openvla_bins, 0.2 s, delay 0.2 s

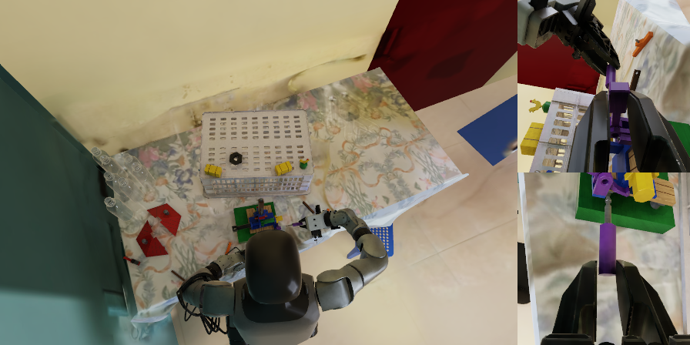R 160 188 1114, -74 23 63, -16 -97 17, 11. L 75 243 1082, 90 -39 22, 6 61 79, 13. Camera 1163, 0 -43 -90

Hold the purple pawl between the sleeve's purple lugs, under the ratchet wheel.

128 128 128 128 128 128 0 129 127 128 129 126 128 0
